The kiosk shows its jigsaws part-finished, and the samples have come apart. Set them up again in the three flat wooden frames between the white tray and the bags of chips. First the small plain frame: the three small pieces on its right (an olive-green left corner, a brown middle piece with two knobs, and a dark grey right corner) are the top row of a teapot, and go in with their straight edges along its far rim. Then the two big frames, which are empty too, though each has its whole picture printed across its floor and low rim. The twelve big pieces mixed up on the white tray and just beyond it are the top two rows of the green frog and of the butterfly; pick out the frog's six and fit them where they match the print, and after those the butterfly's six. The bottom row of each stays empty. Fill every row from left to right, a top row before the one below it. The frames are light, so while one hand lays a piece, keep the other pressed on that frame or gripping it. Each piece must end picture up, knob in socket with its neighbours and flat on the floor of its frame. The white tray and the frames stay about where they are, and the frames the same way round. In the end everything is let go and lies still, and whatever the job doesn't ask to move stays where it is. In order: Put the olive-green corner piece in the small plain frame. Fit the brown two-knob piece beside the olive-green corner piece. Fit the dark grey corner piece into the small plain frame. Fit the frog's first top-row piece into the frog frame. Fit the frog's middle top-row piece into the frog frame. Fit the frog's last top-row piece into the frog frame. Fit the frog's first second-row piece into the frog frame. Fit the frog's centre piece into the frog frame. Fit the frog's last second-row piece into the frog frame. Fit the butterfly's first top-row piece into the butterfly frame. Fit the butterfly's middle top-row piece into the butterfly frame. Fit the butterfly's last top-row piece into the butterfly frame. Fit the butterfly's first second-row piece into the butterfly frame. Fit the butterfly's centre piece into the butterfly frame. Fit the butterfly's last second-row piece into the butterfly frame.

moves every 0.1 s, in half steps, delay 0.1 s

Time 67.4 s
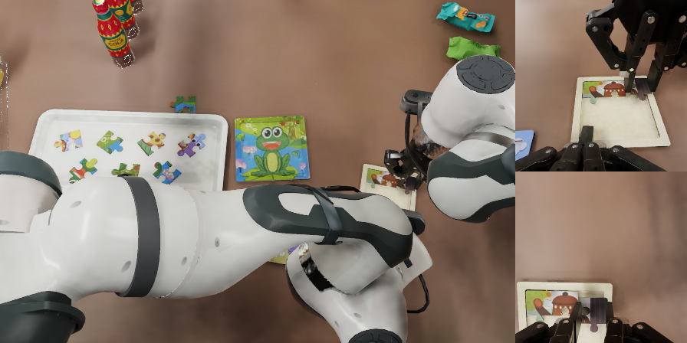C565 R569714340500600500598500478027e608559275 L549714327521563575596499473000e437606276

R494508507 L490510495
R495510504 L490510495
R497508503 L490510495
R498506501 L490510495
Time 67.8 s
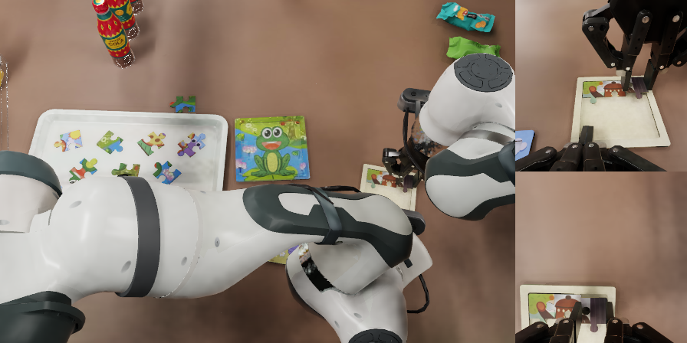C565 R569715341500600500598500478027e608560276 L549714327521563575596499473000e437606276

L490510495
L490510495
L490510495
R502496499 L490510495
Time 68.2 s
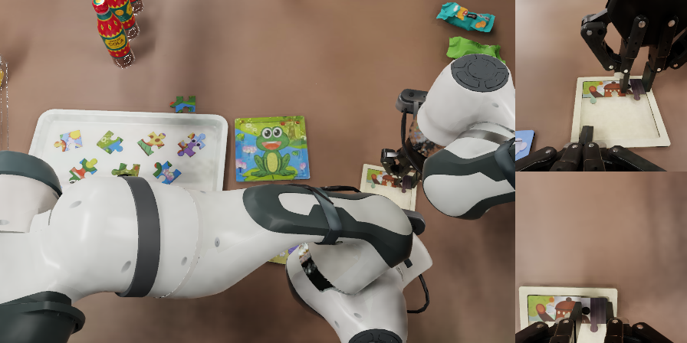C565 R568715341500600500598500478027e608561277 L549714327521563575596499473000e437606276

R502496499 L490510495
R502496499 L490510495
R502496499 L490510495
R502496499 L490510495
R502496499 L490510495
R502496499 L490510495
R502496499 L490510495
R502496499 L490510495
R502496499 L490510495
R502496499 L490510495
L490510495
R503500497 L490510495
R503500497 L490510495
R503502497 L490510495
R503500497 L490510495
R503500497 L490510495
L490510495
R506498493497500499490 L490510495
R506496489 L490510495
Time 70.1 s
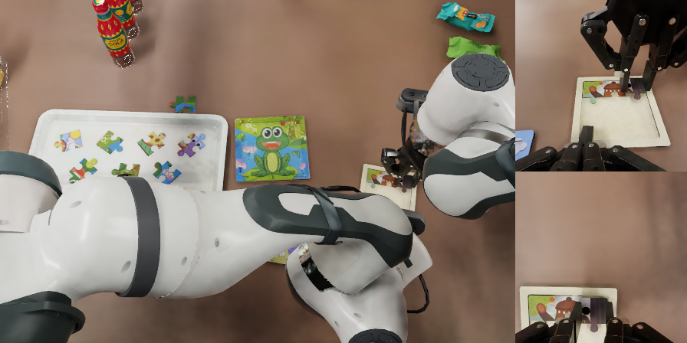C565 R569715341500600500598500478027e608560276 L549714327521563575596499473000e437606276

R506496489 L490510495
R505494491 L490510495
R504496494 L490510495
R501498497 L490510495
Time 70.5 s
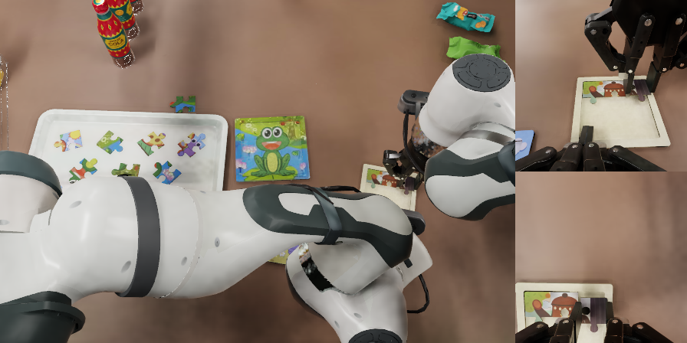C565 R569715339501600499598499478027e608560276 L549714327521563575596499473000e437606276

R499500503 L490510495
R498502505 L490510495
R496504506 L490510495
R495504509 L490510495
R495504509 L490510495
R495504509 L490510495
R495504509 L490510495
R495504509 L490510495
R495504509 L490510495
R495506509 L490510495
R496506506 L490510495
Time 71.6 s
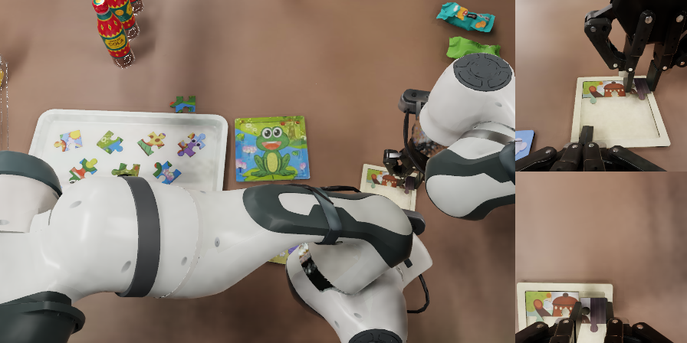C565 R569714340501600500598499478027e608560275 L549714327521563575596499473000e437606276

R497508503 L490510495
R498508501 L490510495
R498506501 L490510495
L490510495
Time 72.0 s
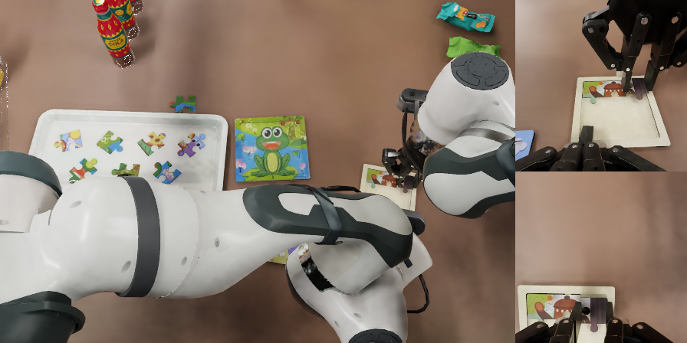C565 R569715340501600499598499478027e608560276 L549714327521563575596499473000e437606276

L490510495
L490510495
L490510495
L490510495
L490510495
L490510495
L490510495
L490510495
L490510495
R499498498500500500514 L490510495
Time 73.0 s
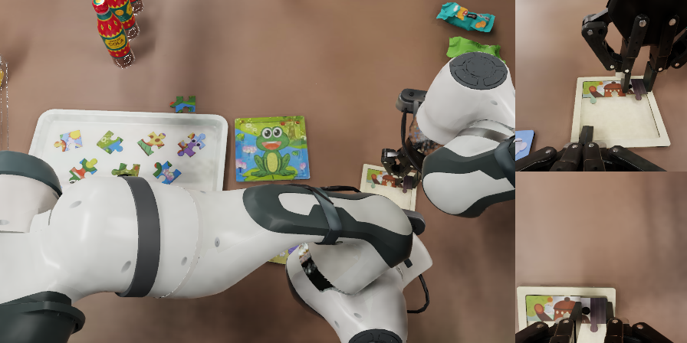C565 R569715341501600499597499478027e608561277 L549714327521563575596499473000e437606276

R501498497500500500508 L490510495
R502498499500500500508 L490510495
L490510495
L490510495
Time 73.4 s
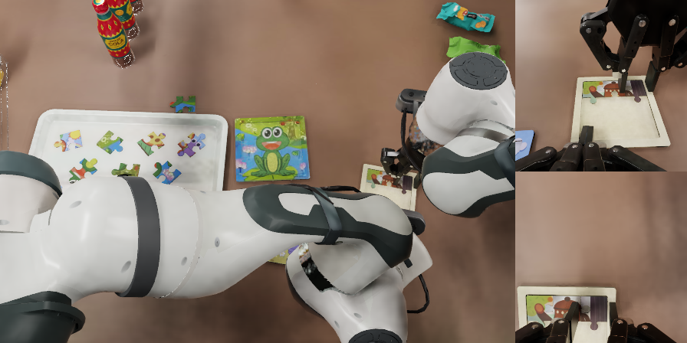C565 R569715340501600499597499478034e608560277 L549714327521563575596499473000e437606276

L490510495
L490510495
L490510495
L490510495
L490510495
R502484499 L490498495
R501470497 L490486495
R501454502 L484462493
R501442502 L479438489
R502440506 L466408483
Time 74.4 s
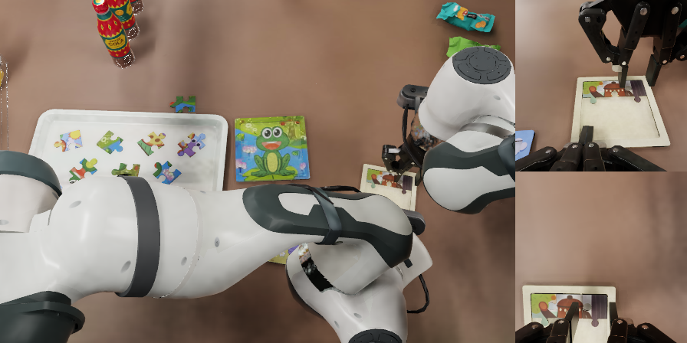C565 R569712341500600499597499478034e608559275 L549714327521563575596499473000e436605276

R503442507 L455382479
R502450510 L437386475
R503456512 L420400476
R501464513 L382424488490488506500
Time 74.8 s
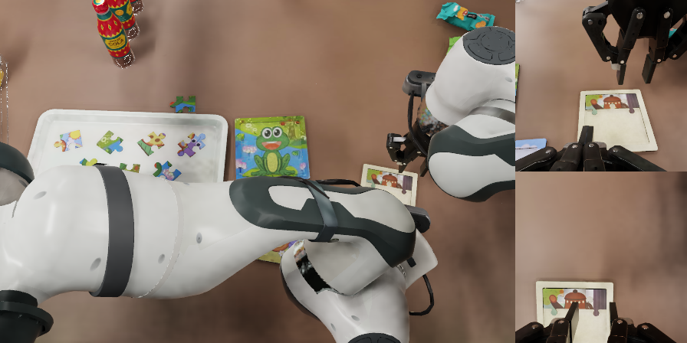C565 R569704342500600499598500478034e611556269 L547702325523562575596498472000e433596275

R499468513 L352442500481478507500
R500474515 L318456518473466508500
R500476515 L299460529469458508500
R478486511 L288466536465456505500
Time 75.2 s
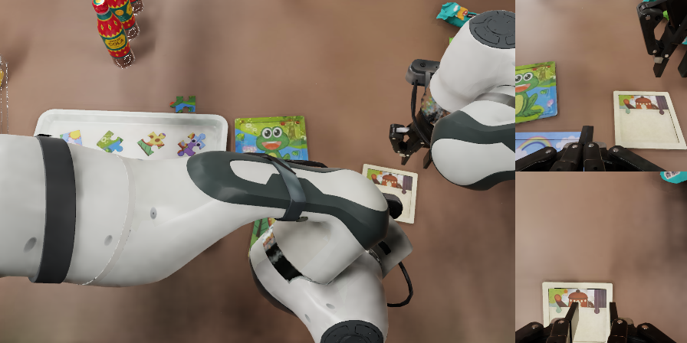C565 R569699344500600499598500478034e612555266 L527697327512570571599499485000e423582276

R457494506 L287470536465454503500
R422500505514496497500 L287476536464454501500
R396508504526494494500 L290480535463454499500
R369516506544490491500 L294486534464456497500
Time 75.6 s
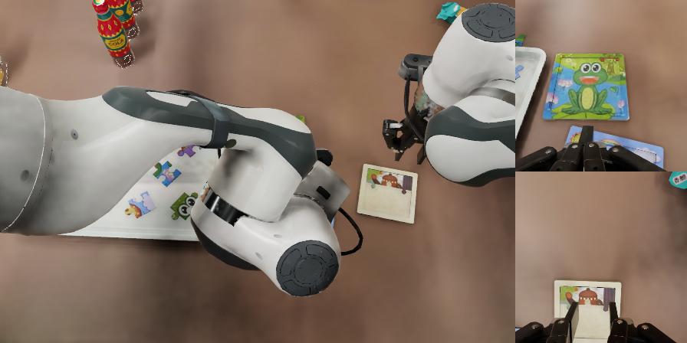C565 R564697345501600502598500480034e611555266 L503696334497579561600499506000e412572280

R350522505555486491500 L298488534464458495500
R340528507560484494465 L302490537465458492500
R337532510561484497465 L304492538467458492500
R337534517562484499467 L308494543468460489500
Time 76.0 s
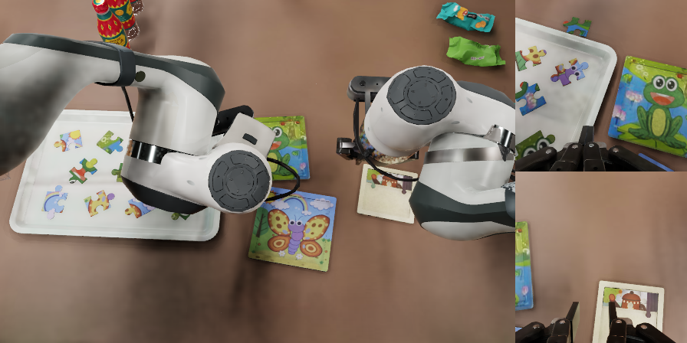C565 R544697344506596528599497489028e604557266 L475699343487589544595499530000e399564283

R338538519563482501478 L313498543469460486500
R354542521563482501488 L320502545470460484540
R369542521565482502500 L323506546470460484540
R398544520557484503500 L332512549471460481540
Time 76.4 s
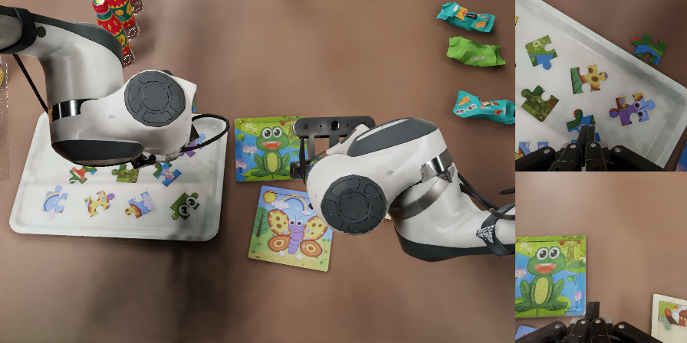C565 R521699344502580561600498499000e590563267 L445702354485596524584500555013e387560286

R421546518550486506500 L340516552472460479540
R449546518532490505500 L367522550476460477534
R468546517519494505500 L392526549477460475525
R480540514510496505500 L435530538480466478515
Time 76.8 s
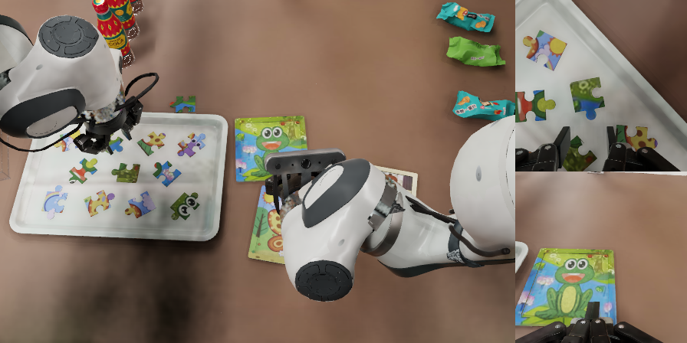C565 R514703345499567574600498503000e581568266 L424706362490599510571500571046e380559290

R485536512506496504500 L469534531483472479505
R486530508503496503500 L497532519488484485500
R486528503503496503500 L514528509492494490500
R486524501503494503500 L520522503495500493500
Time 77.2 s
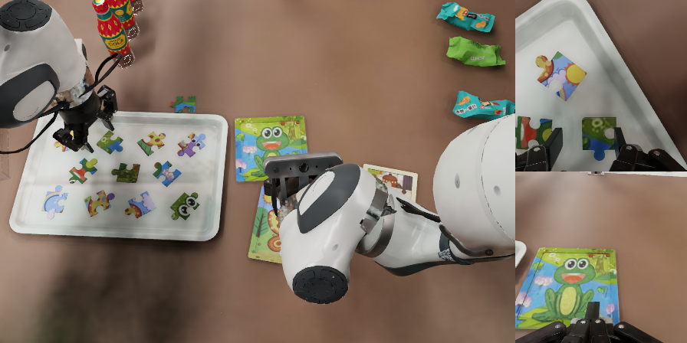C565 R513706346499566576600498503000e578570268 L415712367497600502558500581057e377562295

R486522501503494503500 L522516500496502495500
R486520501503496503500 L518508502498502494500
R487520501 L516504502
R487520501 L514498503
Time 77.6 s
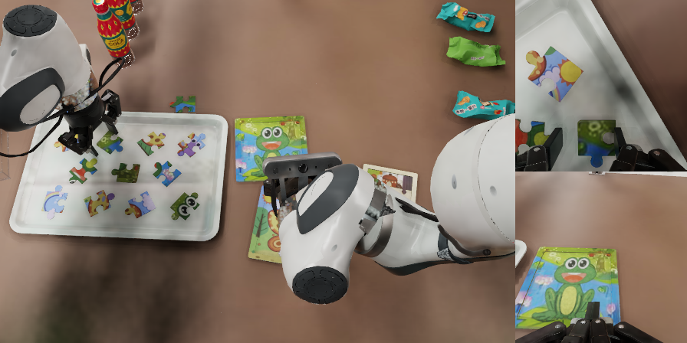C565 R513707346499565576600498503000e577571268 L416716367498600501558500581057e378564298

R487520501 L513496501
R489518500 L512494502
R491514499 L512492502
R494506500 L512492502
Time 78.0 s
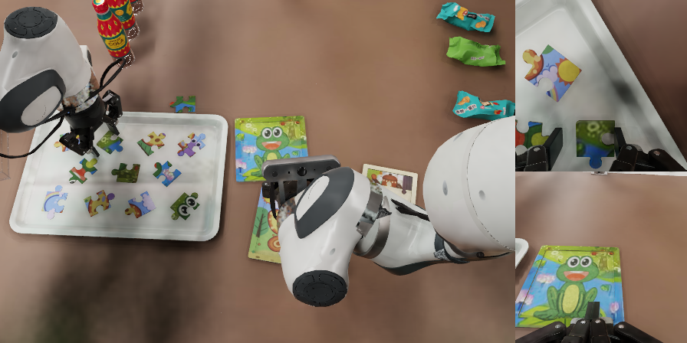C565 R512709346497564576600499504000e576572268 L416716367499600501558500581057e378564299

L512492502
L509492501
R502496499 L506494498
R504498499 L499496498
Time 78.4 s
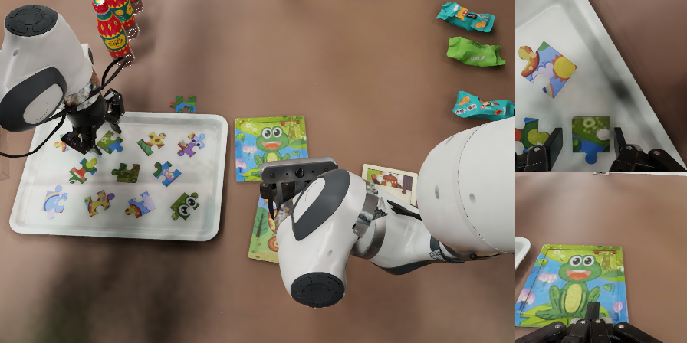C565 R511709347497564577600499505000e575573268 L417715368500600501558499581057e378564299

R503498497 L497498497
R503498497 L497498497
R503498497 L497498497
R503498497 L499498496
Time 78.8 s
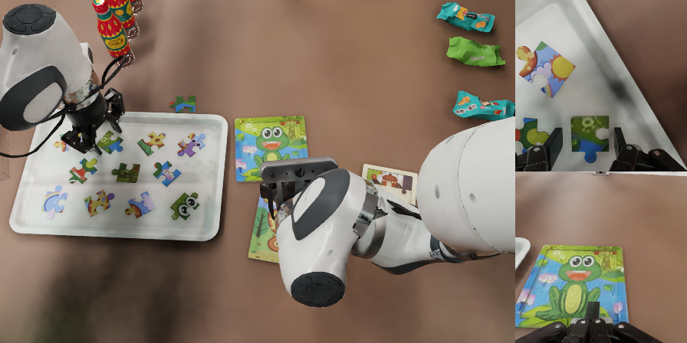C565 R511709347497564577600499505000e575573268 L418715368501600501559499581057e378564299

R503498497 L499498496
R503498497
R503498497
R503498497
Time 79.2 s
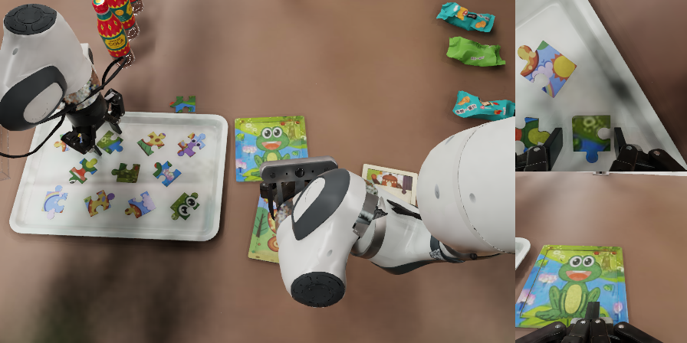C565 R511709347497564577600499505000e575573268 L417715367500600501559499581057e378564299

R503498497
R503498497
R504498499
hold
hold
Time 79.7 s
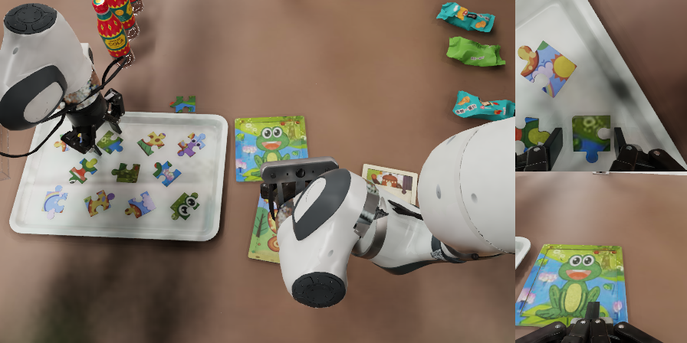C565 R512709346497564577600500505000e575572268 L417715367500600501559499581057e378564299

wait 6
L501502502
R499504503 L503506507
R499504503 L503508507
R500506504 L504512509
R499512503 L504512509
R499518503 L503514507
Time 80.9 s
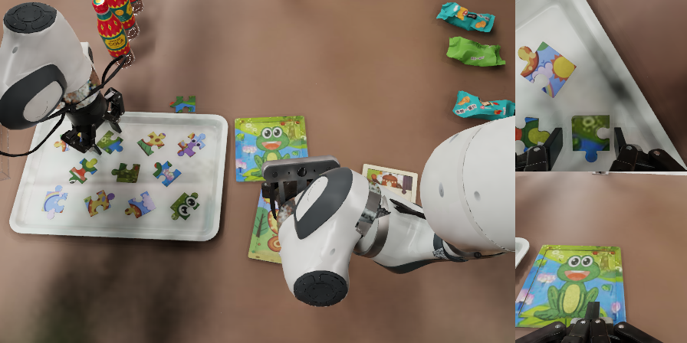C565 R512709347497564577600500505000e576572268 L417715368500600501559499581057e377564299

R499522503 L503516507
R498526501 L502516506
R496530501 L501516502
R494526502 L501516502
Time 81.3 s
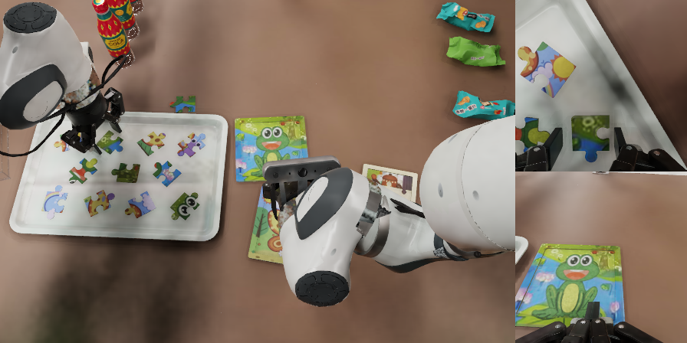C565 R513710347496564576600499505000e575572268 L417715368500600501559499581057e377564299

R494522502 L501516502
R491518504 L501516502
R491514506 L501516502
R491514506 L501514504
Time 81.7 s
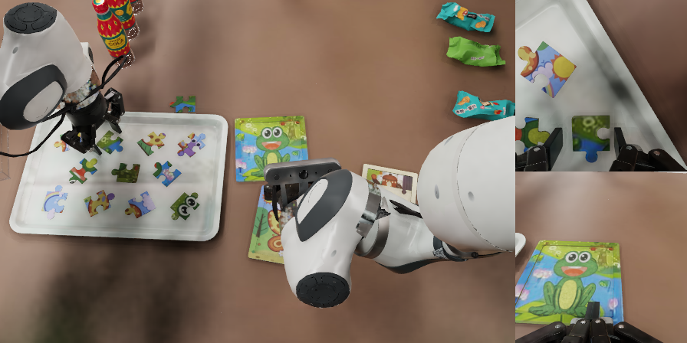C565 R513711346497565576600499505000e575573268 L417715367500600500559499581057e378564299

R491514506 L502510506
R491514506 L504506509
R491510506 L504502509
R493506503 L503500507
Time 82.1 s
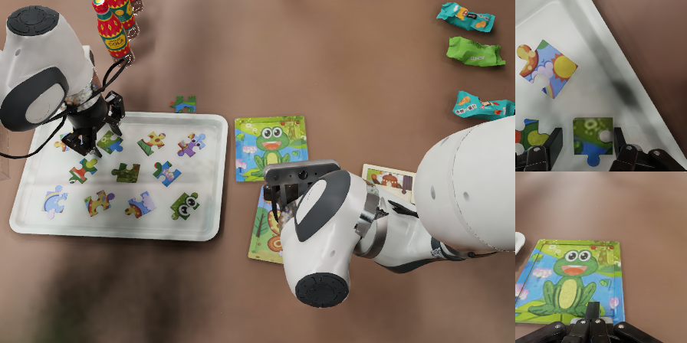C565 R513713347497565576600499505000e574574269 L417717367500600500559500581057e378565300

R494502502 L502498506
hold
hold
hold
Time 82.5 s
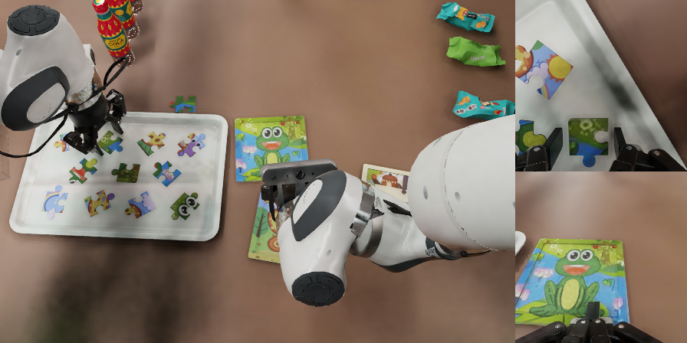C565 R512713347497564576600500505000e573575269 L418717368500600500559499581057e378565300

R502498499
R504498499
R504498499
R504496499
R502496499
R504496499
R504496499
R504496499
R504496499
R504496499
R504496499
R504496499
R504496499
R502496499
R502496499
hold
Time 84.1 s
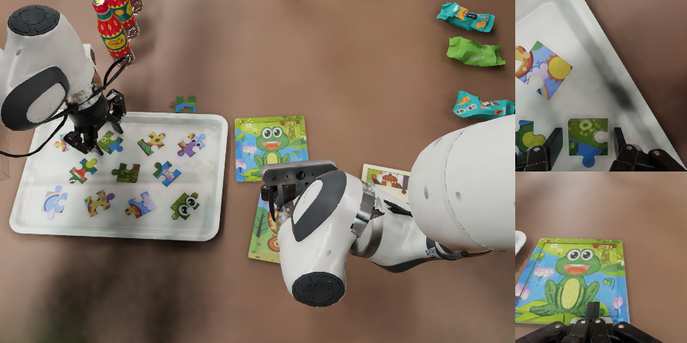C565 R512713347496565576600500505000e573575269 L418717368500600501559499581057e378565300

hold
hold
hold
hold
R499504503 L499500498498500501460
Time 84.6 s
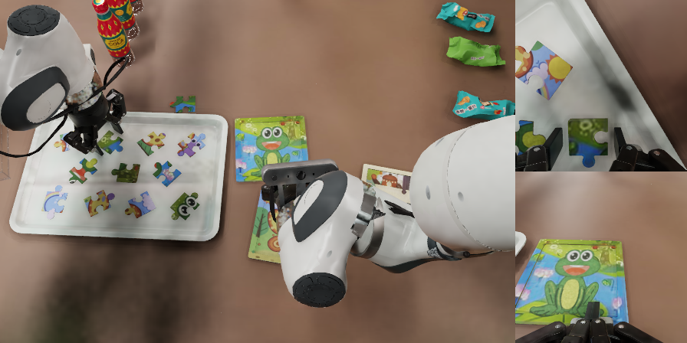C565 R512713347497564576600500505000e574574269 L418717368500600501559499581057e378565300

R497506503 L499500498498500501460
R495508504 L499500498498500501460
R495512504 L503500501500500500460
R495516504 L503502501500500500460
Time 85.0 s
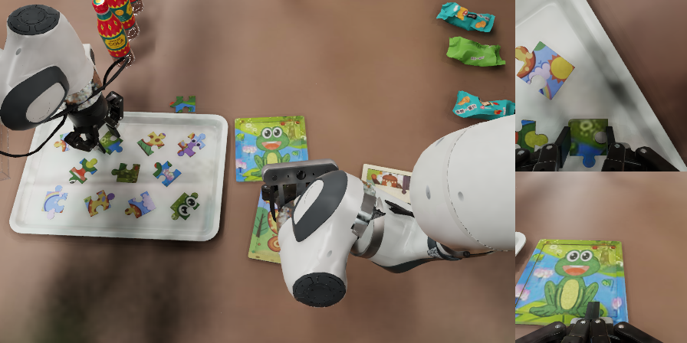C565 R512713347497564576600500505000e574574269 L417716368500600500559500581040e378565300

R495520504 L503502501500500500460
R498524501 L503502501500500500460
R500530500
R501530497
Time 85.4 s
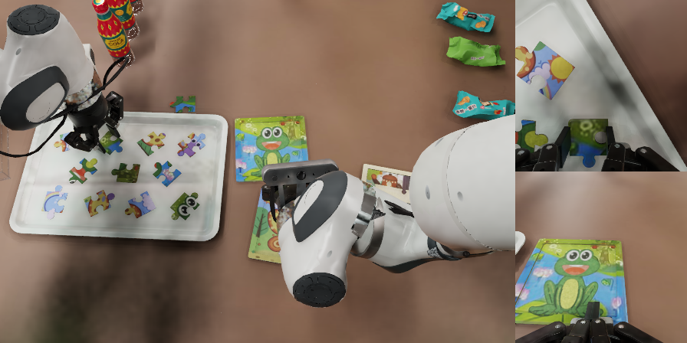C565 R512713347497564576600499505000e574575269 L417716368500600500559500581040e378565300

R501532497
R503532497
R506536493
R506538493
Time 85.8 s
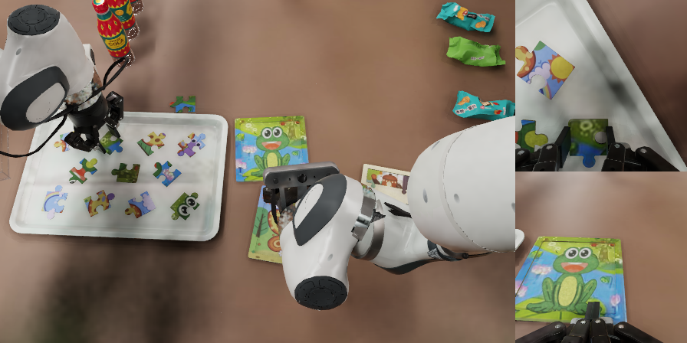C565 R513714346496564577600499505000e573575269 L417717368500600500559500581040e378565300

R506536493
R506536493
R506536493
R506536493
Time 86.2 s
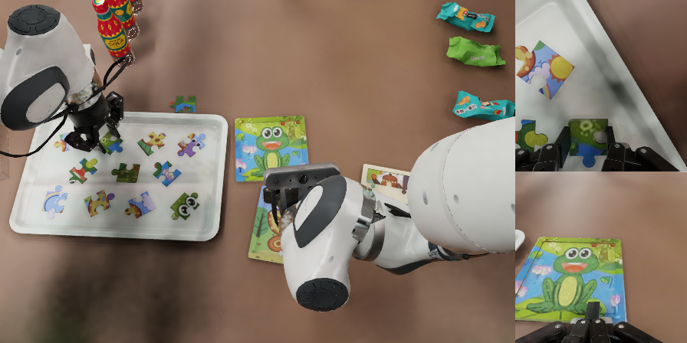C565 R513714346496563577600500505000e573575269 L418717368500600500559500581040e378565300

R506536493
R506536493
R506536493
R506536493
R506536493 L512482502
R506536493 L522464502
R506536493 L558448501500512500490
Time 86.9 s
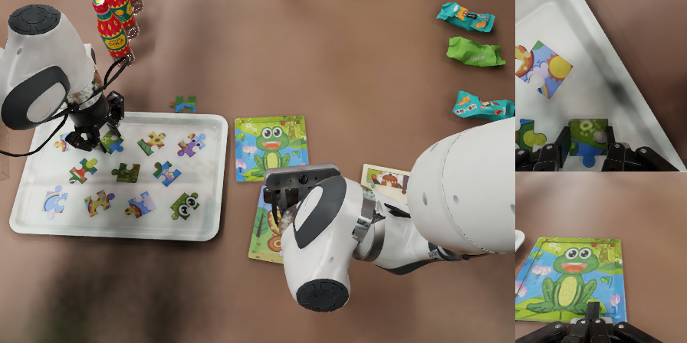C565 R513714346496563578600500505000e573575269 L418716368500600501559499581040e378565300

R506536493 L585438497498524501490
R506536493 L618436494496538501490
R506536493 L638440495496548501490
R506536493 L649452497497556503490
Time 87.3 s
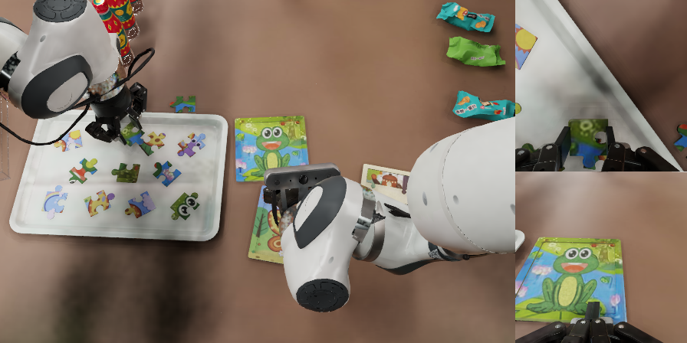C565 R513714346496563578600500505000e573575269 L433710369501600502567498574040e381565299

R506536493 L653468502497558503490
R506536493 L655486506497560503490
R506536493 L657498511495560504490
R506536493 L656508514494562502490
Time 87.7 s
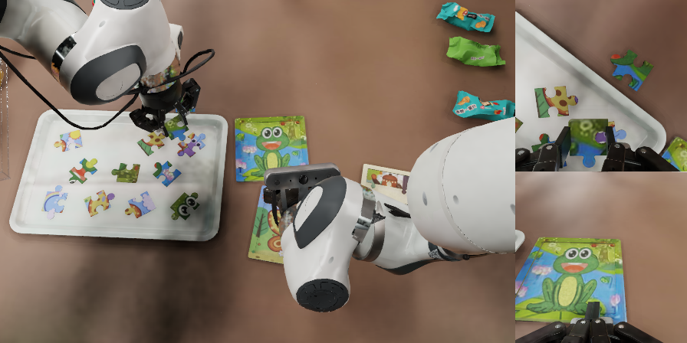C565 R513714346496563578600500505000e573575269 L460704369501600502587498550040e390570301

R506536493 L657512516494562502490
R506536493 L640518516494562502490
R506536493 L622522516495560504490
R506536493 L590526516497554503490
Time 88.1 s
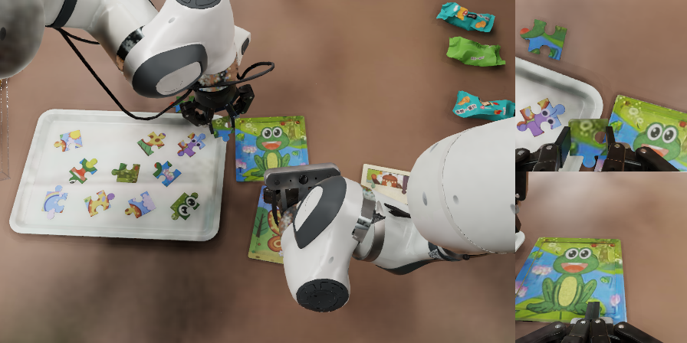C565 R513714346496563578600500505000e573575269 L480706369501600502596498526040e398578306

R506536493 L564526516496548501490
R506536493 L535524512496532501490
R506536493 L514522509494520502490
R506536493 L502514506496512501490
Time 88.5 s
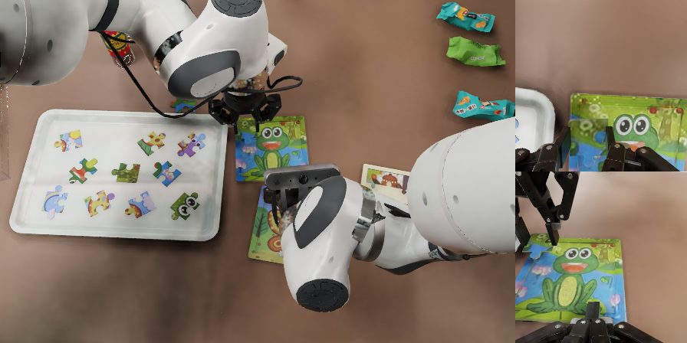C565 R513714346496563578600500505000e573575269 L490711371501600502600498507040e404587310

R506536493 L499510503496510501490
R506536493 L496502501497508503490
R506536493 L498498501496508501490
R506536493 L497494499498506501490
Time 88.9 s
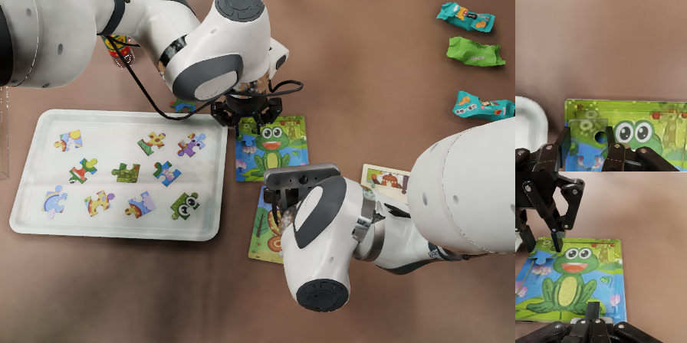C565 R513714346496563578600500505000e573575269 L491715371501600501600499505040e405590311

R506536493 L497490499498506501490
R506536493 L496488500498506501490
R506536493 L497488499498506501490
R506536493 L496488500498506501490
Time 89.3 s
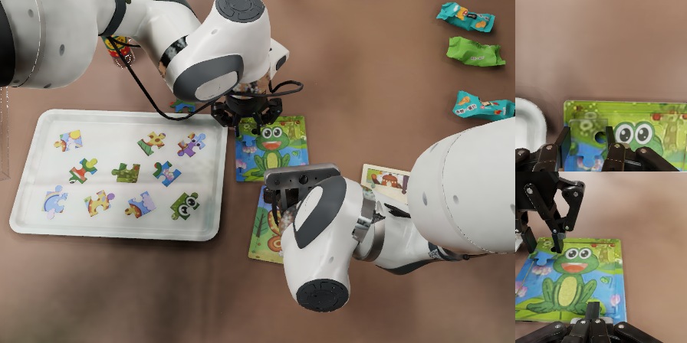C565 R513714346496563578600500505000e573575269 L491715372501600501600499505040e405591311

R506536493 L495490498
R506536493 L494490496
R506536493 L494492496
R506536493 L496492495
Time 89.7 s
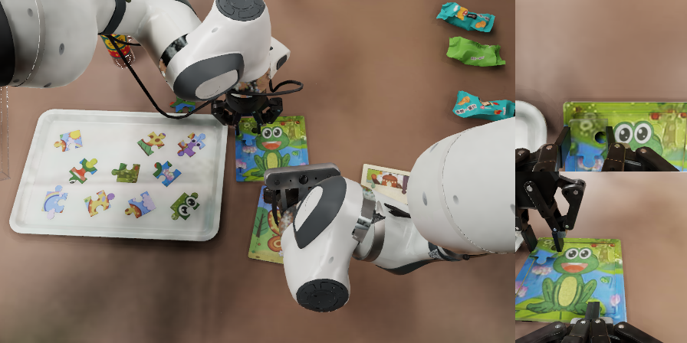C565 R513714346496563578600500505000e573575269 L491715372501600501600499503040e405591311

R506536493 L496494495
R506536493 L497494497
R506536493 L497496497
R506536493 L497498497
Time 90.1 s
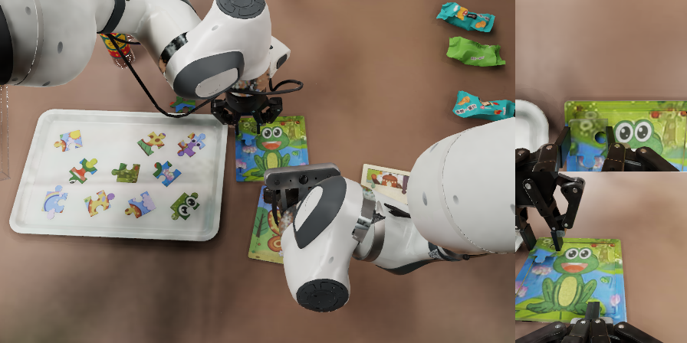C565 R513714346496563578600500505000e573575269 L491714372501600500600499502040e405591311

R506536493 L499498496
R506536493 L498500494
R506536493 L498500494
R506536493 L498500494
R506536493 L499500496
R506536493
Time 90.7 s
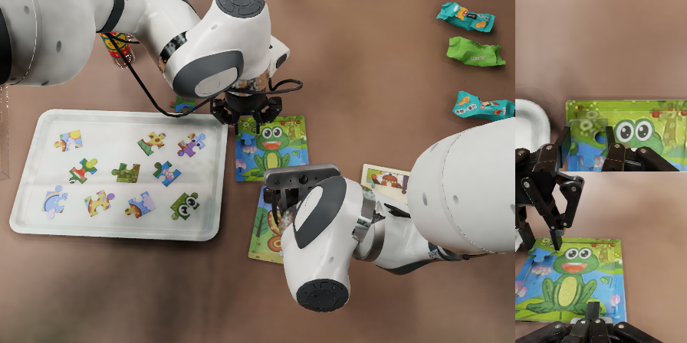C565 R513714346496563578600500505000e573575269 L490714372500600500600500502040e404590311

R506536493
R506536493
R506536493
R506536493
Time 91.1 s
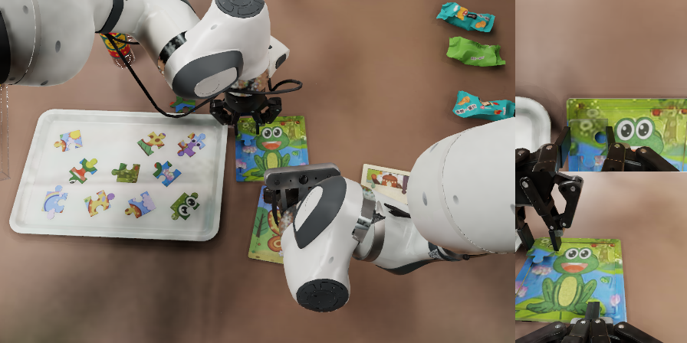C565 R513714346496563578600500505000e573575269 L490714371500600500600500503040e404590311

R506536493 L503504503
R506536493 L507508506
R506536493 L507510508
R506536493 L510512509
R506536493 L511514511
R506536493 L513516512
R506536493 L513516512
R506536493 L513516512500502500490
R506536493 L513516512
R506536493 L513516512
R506536493 L514516514
R506536493 L514514514
R506536493 L513514512
